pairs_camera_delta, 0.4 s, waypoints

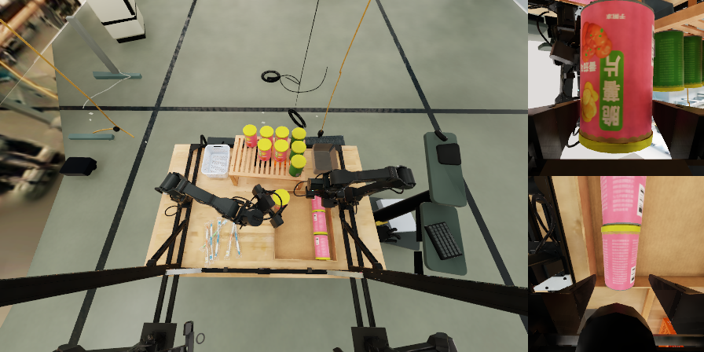R 300 108 948, 0 40 91, -100 -2 1, 79. L 70 98 762, 81 -36 46, -53 -79 31, 69. Camera 1014, -1 -41 -91

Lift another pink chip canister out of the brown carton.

R: position x=+1 y=-1 z=+0 rotation rx=-0.1 ry=+0.2 rz=+0.2 grip=+1 | L: position x=-4 y=-6 z=-2 rotation rx=-2.0 ry=-2.3 rz=-3.3 grip=-10
